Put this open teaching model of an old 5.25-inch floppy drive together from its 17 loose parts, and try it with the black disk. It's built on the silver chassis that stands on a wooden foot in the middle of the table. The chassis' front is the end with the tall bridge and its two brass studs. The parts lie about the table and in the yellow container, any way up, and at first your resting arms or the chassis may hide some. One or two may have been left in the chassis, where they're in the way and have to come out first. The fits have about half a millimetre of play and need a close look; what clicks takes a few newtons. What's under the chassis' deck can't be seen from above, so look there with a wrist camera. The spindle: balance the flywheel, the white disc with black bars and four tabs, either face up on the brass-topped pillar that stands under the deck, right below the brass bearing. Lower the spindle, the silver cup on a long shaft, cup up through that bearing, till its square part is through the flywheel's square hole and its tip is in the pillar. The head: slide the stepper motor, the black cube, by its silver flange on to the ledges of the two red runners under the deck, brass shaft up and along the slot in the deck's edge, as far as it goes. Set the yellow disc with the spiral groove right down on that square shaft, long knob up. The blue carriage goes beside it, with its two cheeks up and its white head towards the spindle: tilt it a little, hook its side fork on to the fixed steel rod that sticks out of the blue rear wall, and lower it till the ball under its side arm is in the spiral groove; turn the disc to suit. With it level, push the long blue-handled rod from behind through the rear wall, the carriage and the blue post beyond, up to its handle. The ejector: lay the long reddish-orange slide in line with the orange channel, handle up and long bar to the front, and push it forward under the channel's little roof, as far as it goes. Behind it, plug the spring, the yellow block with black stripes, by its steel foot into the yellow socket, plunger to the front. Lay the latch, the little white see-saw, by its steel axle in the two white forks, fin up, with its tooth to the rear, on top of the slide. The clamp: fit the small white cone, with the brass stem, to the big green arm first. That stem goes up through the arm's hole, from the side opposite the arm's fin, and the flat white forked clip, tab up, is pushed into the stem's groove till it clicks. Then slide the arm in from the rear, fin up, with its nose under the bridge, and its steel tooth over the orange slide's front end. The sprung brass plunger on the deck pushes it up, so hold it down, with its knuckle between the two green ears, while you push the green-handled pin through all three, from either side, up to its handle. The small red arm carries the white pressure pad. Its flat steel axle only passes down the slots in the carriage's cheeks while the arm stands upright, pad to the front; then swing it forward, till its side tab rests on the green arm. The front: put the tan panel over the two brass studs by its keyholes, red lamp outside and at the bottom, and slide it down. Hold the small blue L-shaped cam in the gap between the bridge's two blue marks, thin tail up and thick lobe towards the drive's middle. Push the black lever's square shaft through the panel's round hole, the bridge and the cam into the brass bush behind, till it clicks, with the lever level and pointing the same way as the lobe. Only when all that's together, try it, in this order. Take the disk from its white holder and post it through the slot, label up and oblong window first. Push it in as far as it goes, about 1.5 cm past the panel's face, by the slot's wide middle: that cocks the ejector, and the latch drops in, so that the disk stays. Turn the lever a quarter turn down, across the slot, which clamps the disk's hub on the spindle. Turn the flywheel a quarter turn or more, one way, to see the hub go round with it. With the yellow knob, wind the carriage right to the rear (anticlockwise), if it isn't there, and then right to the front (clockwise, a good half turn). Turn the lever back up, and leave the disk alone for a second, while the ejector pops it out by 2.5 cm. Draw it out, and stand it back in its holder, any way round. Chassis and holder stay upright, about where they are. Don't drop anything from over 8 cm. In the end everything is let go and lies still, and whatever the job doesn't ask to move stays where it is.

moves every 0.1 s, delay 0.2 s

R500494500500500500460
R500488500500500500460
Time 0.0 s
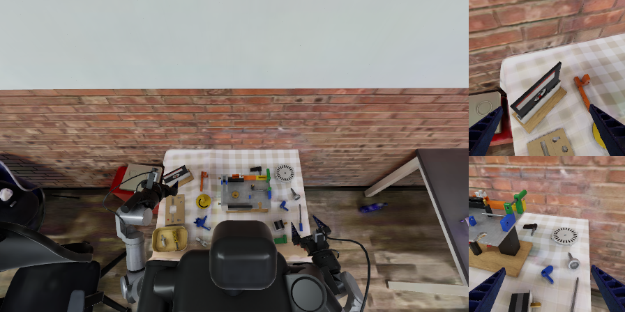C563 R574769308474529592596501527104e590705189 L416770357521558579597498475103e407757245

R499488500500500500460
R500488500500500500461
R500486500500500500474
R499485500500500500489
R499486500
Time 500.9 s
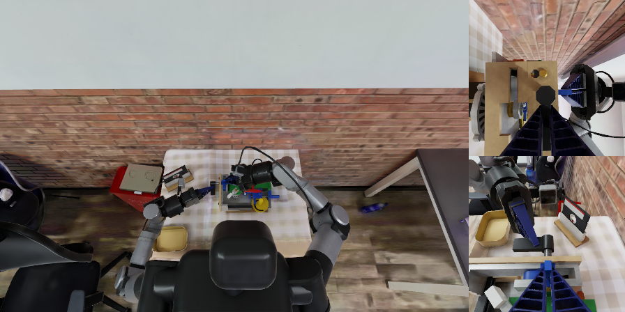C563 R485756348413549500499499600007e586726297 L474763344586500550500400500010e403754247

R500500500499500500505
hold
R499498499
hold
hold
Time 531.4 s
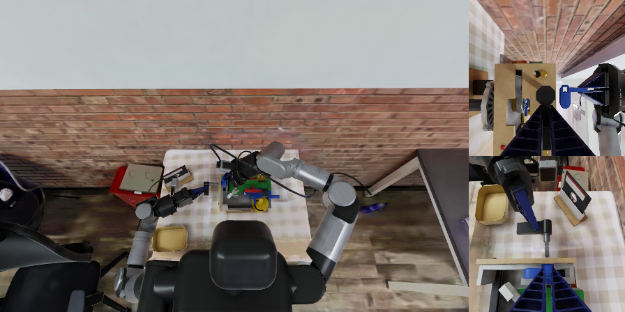C563 R484748348432574500498498600008e581685307 L466763344587501549500400502010e402754247

R500507499
R500505499
R500503499
hold
hold
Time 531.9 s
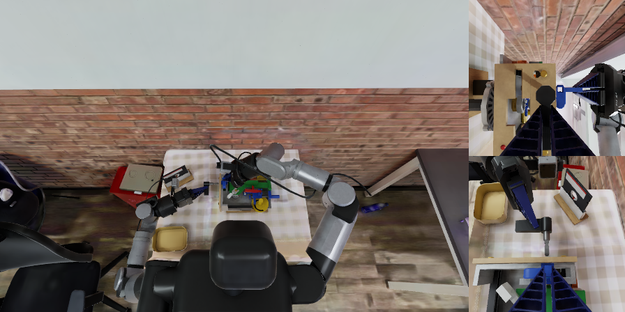C563 R484750348432574500498498600008e582686307 L466763344587501549500400502010e402754247

hold
R501502500500501502493
R501502500500502504493
R502502500500501503493
R500501500
R500502500
R500503500
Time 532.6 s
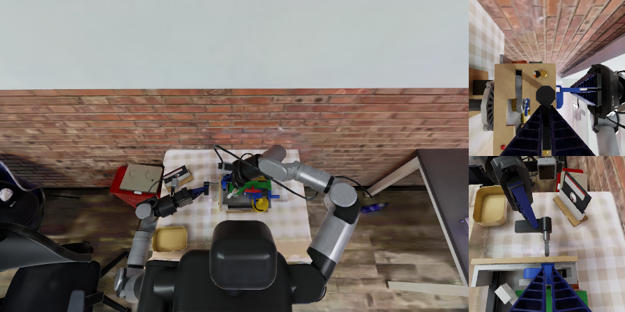C563 R484751348430571501499498600008e583688307 L466763344587501549500400502010e402754247

R500503500
R500504500
R500503500
hold
hold
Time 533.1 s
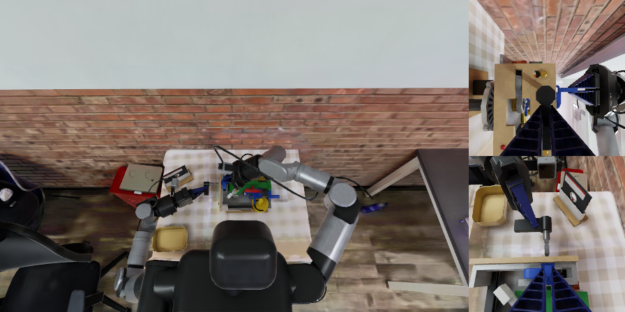C563 R484752348430571501499498600008e583688307 L466763344587501549500400502010e402754247

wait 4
R500502500
R500504500
R500504500
R500505499
R500505500
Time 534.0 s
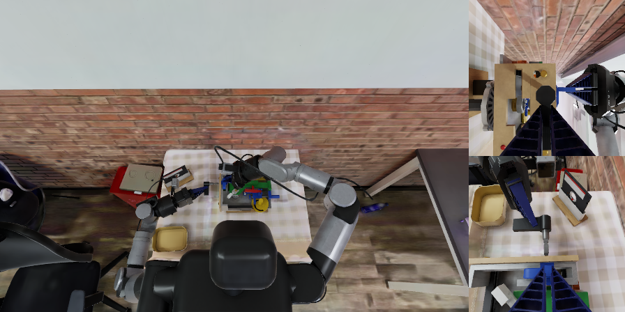C563 R484753348430571501500498600008e583689307 L466763344587501549500400502010e402754247

R500505500
R500505500
R500505500
R500505500
R500503500
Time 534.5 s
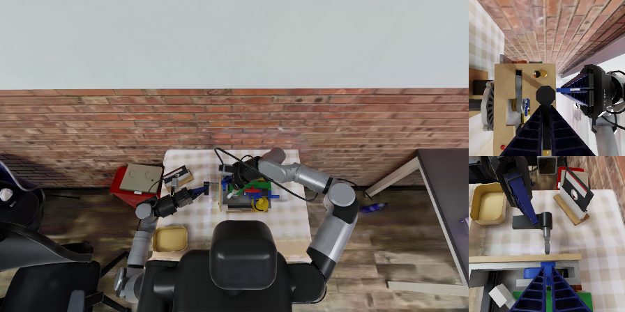C563 R484756348430571501500498600008e583690307 L466763344587501549500400502010e402754247

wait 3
L501500500
L502500501501500500500
L502500500
L502500500
L502501500
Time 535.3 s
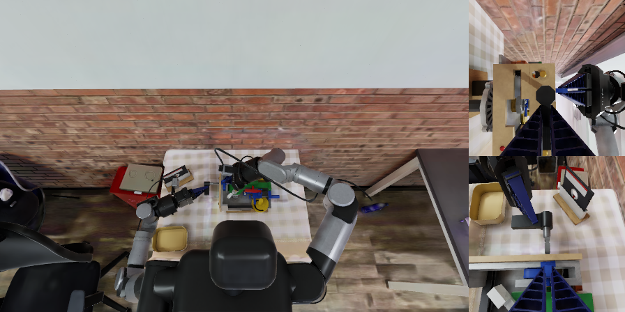C563 R484756348430571501500498600008e583690307 L467763344587500549500400501010e403754247

L503500500
L504500500
L504500500
L503500500
L503500500
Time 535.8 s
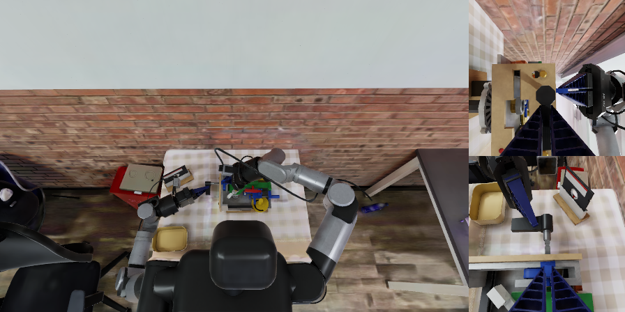C563 R484756348430571501500498600008e583690307 L469763344587500549500400501010e403755247

L504500500
L504500500
L504500500
L504500500
L502500500
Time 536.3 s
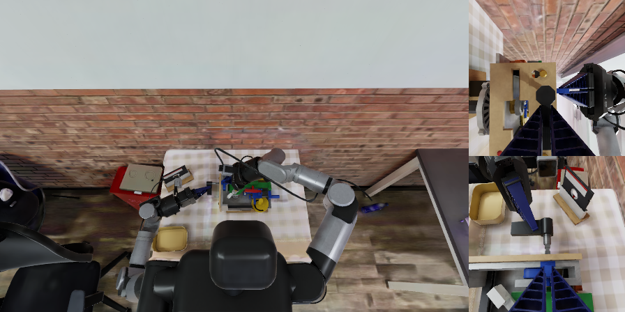C563 R484756348430571501500498600008e583690307 L470763344587500549500400501010e404755247

hold
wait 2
L502500500
L503500500
L505500499
L505500500
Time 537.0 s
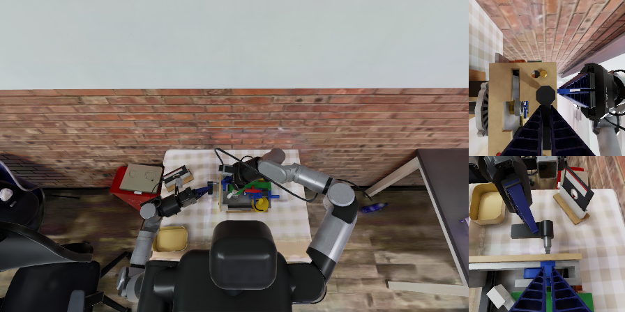C563 R484756348430571501500498600008e583690307 L471763344587500549500400501010e404755247

L504500500
L504499500
L505499499
L505499499
L503499500
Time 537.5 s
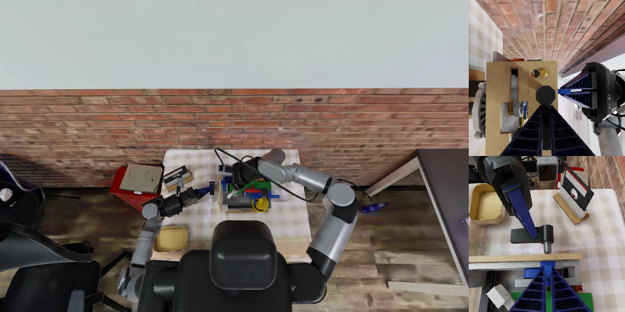C563 R484756348430571501500498600008e583690307 L474763344587501549500400501010e405755247

hold
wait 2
R500500500500500500514
R500500500500500500509
R500500500500500500505
hold
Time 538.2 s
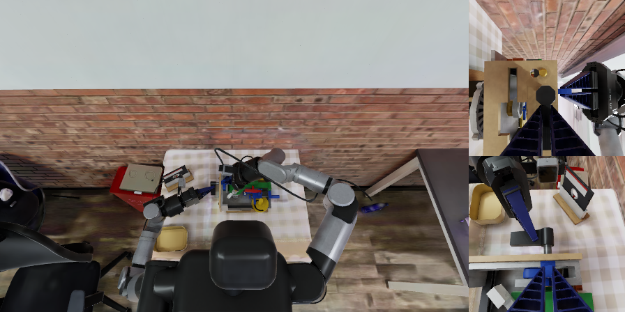C563 R484757348430571501500498600016e583690307 L474763344587500549500400501010e405756247

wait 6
L501501500
L503501500
L505500499
L505500499
L505501500
L505501500
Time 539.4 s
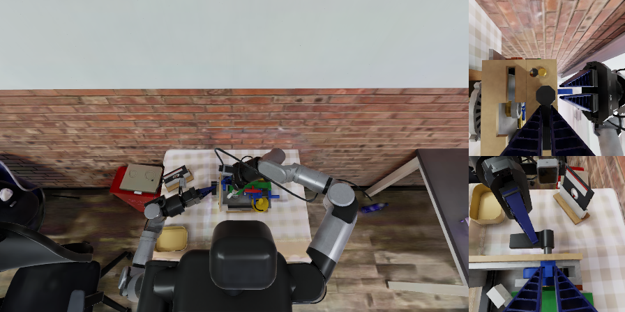C563 R484756348430571501500498600016e583690307 L476763344587500549500400501010e405756247

L505500500
L505500500
L505500500
L505500500
L503500500
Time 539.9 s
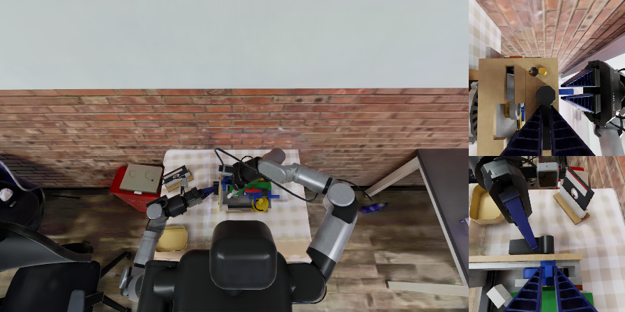C563 R484756348430571501500498600016e583690307 L478763344587500549500400501010e406756247

hold
hold
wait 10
L502500500500500500514
L502500500500500500514
L501500500501500501509
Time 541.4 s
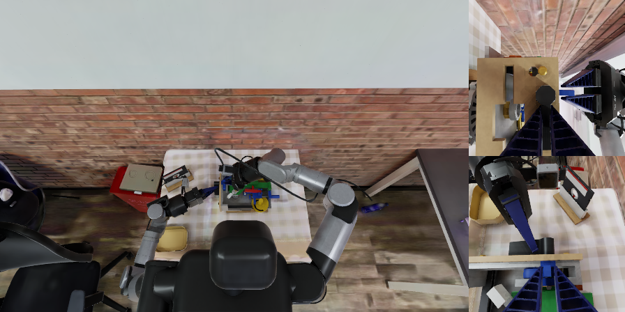C563 R484756348430571501500498600016e583690307 L479763344587500549499400501014e406756247

hold
hold
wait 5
R504496500
R508491500
R510489500 L496501498
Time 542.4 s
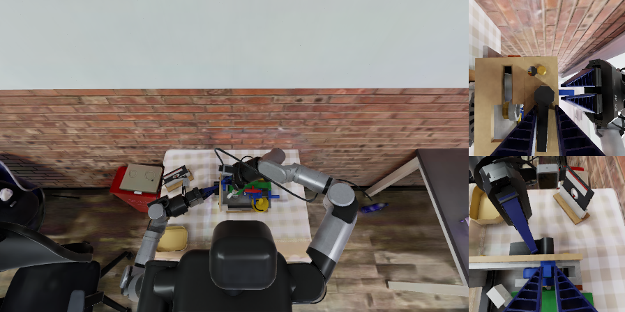C563 R485756348430571501500498600016e584690307 L479763344587500549500400500023e406756247

R510489499 L492501496
R510490498 L490501495
R510489499 L491500495
R509491499 L492500495
R510493499500500500514 L492501497500501500507
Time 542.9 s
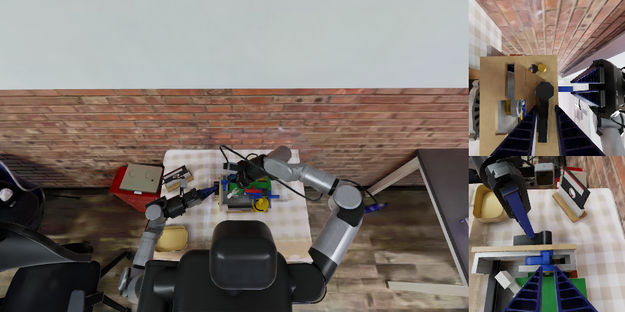C563 R490751348430571501500498600016e587688304 L476763342587500549500400500023e405756246

R513495497500500500514 L492501498500501501507
R514496497500500500508 L491501499500501502500
R514497497 L491500498500502502500
R509498498 L494501499
R510498498 L494501502501502503500
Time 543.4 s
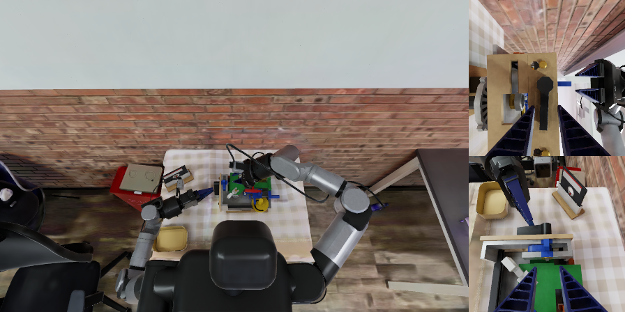C563 R496747348430571501500498600029e591686302 L472763341588502547503400499029e403754246

R513497497 L493502504503503505500
R515496497 L491502506503504507500
R514497497 L491502505502504507500
R509498498 L494501504502503504500
R509498498 L494502504502503504500
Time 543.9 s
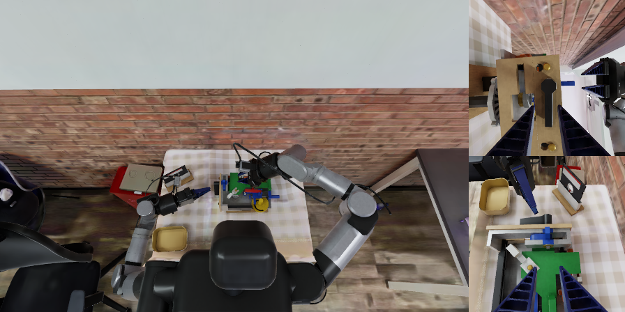C563 R502745347430571502500497600029e595685299 L468764342590509542512401495029e399751250

R512497497 L492503504502504506500
R515497497 L491502505503504507500
R514497497 L491503505503504507500
R510498498 L494502503502503504500
R510498498 L494502504501503504500
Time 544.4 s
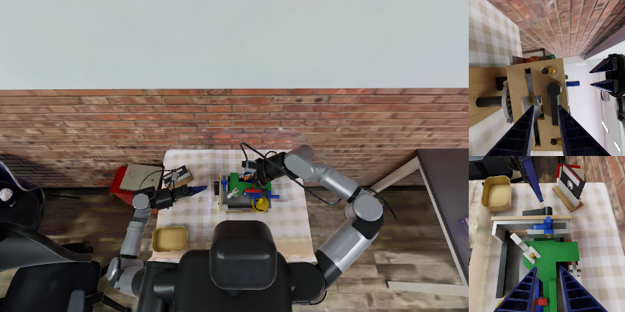C563 R508744346430571501500498600029e598684296 L464765345591517537523403489029e396748256

R513497497 L493503504502504506500
R515496498 L491502506503505507500
R514497497 L491503505502505507500
R510498498 L494502504502503505500
R510498499 L494502503502503505500
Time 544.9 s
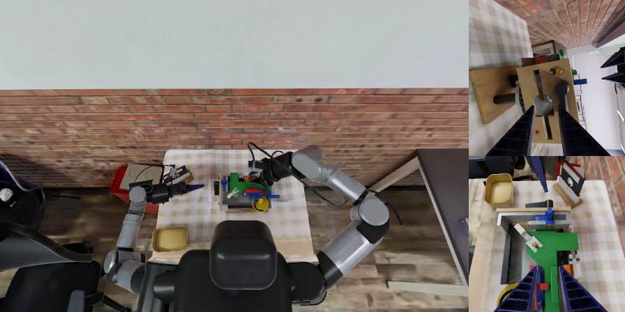C563 R514742346430571501499498600029e601684292 L460766347592526531532407483029e394744262

R512497498 L492503503502504506500
R515496499 L491502505503504506500
R515496499 L492503505502504507500
R511498499 L494502504501503505500
R511498499 L494501504502503504500
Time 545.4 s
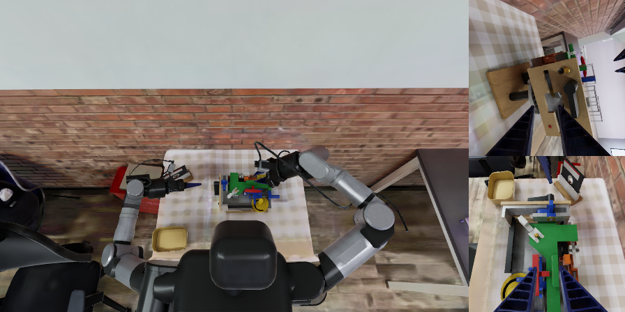C563 R520740345430571501499498600029e604683289 L456767349590535526541412476029e392740268

R513497498 L492504503502504506500
R515496499 L491503505503504507500
R515496499 L491502505503504507500
R510498499 L494502503501503504500
R510498499 L494502504501503504500
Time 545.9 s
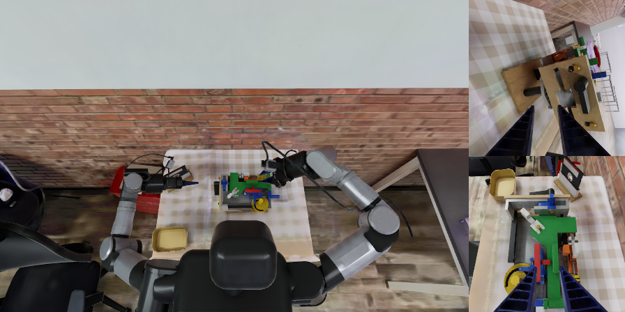C563 R526738344430571501499498600029e606682286 L452768351587543522548418469029e392736273

R513497498 L492503504502504506500
R516496499 L491501505503504507500
R515496499 L491502505503504507500
R510498499 L494502503502503505500
R504500500 L493502504502504506500
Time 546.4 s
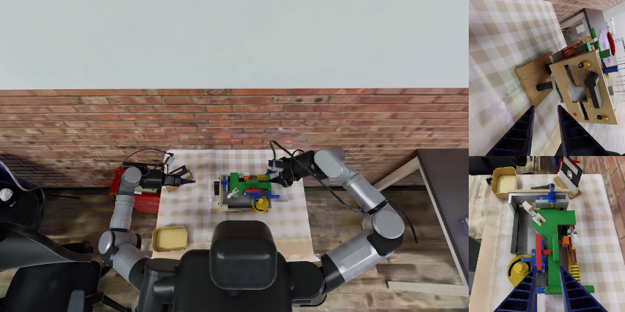C563 R532736344430571501499498600029e607681284 L448769353584552518554425462029e392731278

L489504505503506508500
L488502507503506509500
L493502504501503505500
L493501505502503505500
L489504505503505508500
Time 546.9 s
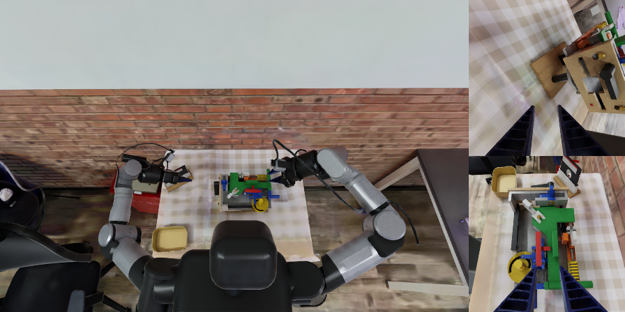C563 R533736344430571501500498600029e608681283 L444770356578561514560434454029e393727284

L488502507504506510500
L492502504502504506500
L493501504502504505500
L489504505503505508500
L488503507504506509500
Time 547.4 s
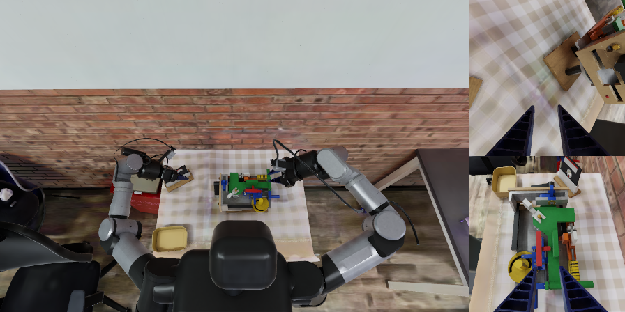C563 R533736344430571501500498600029e608681283 L439772358570570511563445445029e394722288

L492502504502503506500
L493501504502503506500
L489503505503505508500
L488502507503506509500
L492502504502503506500
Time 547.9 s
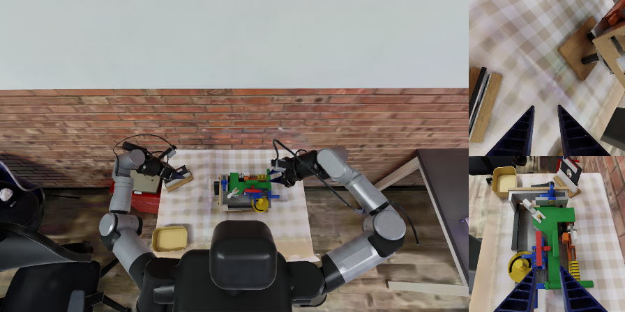C563 R533736344430571501500498600029e608681283 L433773361560579510565459436029e395719292

L494501504502503505500
L489504505503506508500
L488503506504506509500
L494502503502503505500
L494501504502503505500
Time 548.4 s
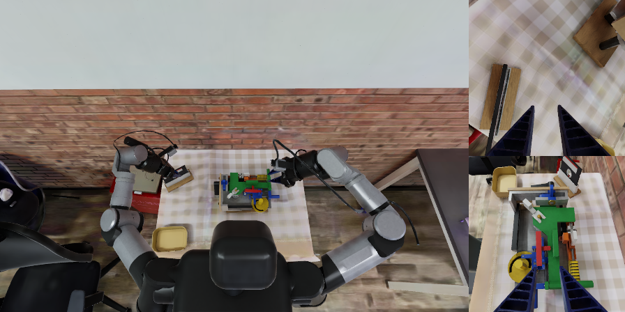C563 R533736344430571501500498600029e608681283 L428774364549586510564472428029e397716295

L490502505503505507500
L490502505503505508500
L491502505502504507500
L493501505502504506500
L494502504502503505500e499493501
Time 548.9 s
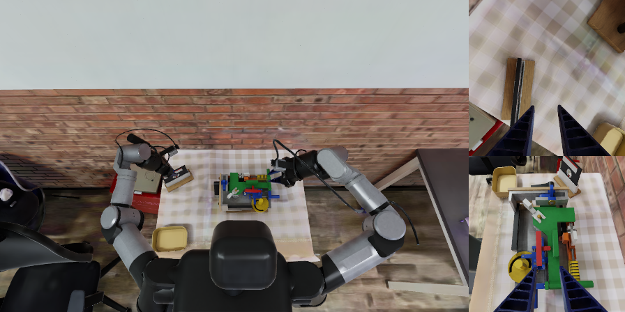C563 R533736344430571501500498600029e608681283 L423775366539591511561483422029e398713296

L495503503502503504500e498494500
L493502503502503505500
L495501503502503504500
L496501503502502504500
L496501502501501503500
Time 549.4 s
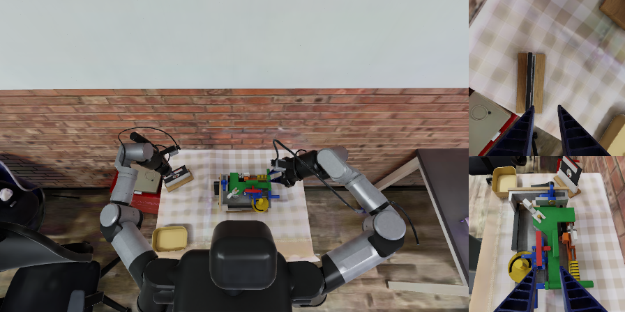C563 R533736344430571501500498600029e608681283 L420776368532594512557491418029e398711297

L497501501501502503500
L496501502501502503500
L497501502501502503500
L497501502501502503500
L497501502501502503500
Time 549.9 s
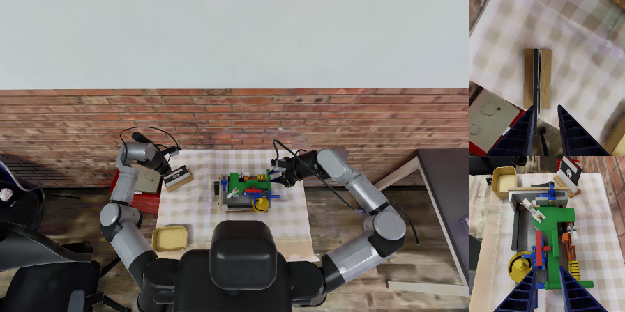C563 R533736344430571501500498600029e608681283 L418777369527595513555496417029e398711297

L496501503501502503500
L496501502501503503500
Re499495499 L497502502501502503500
Re499495499 L497502502502502503500
L499501502
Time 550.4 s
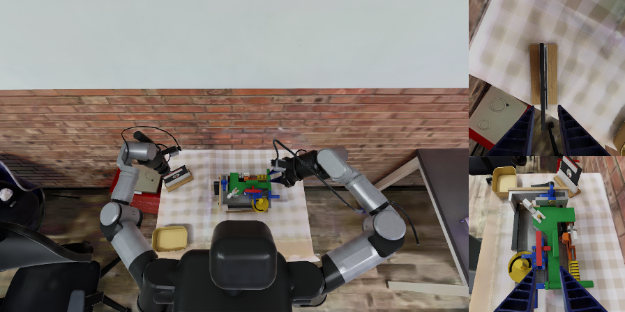C563 R533736344430571501500499600029e608681283 L415777371521597514552501414029e398710297

L498501499
L499502499
L499502499
L500502499
hold
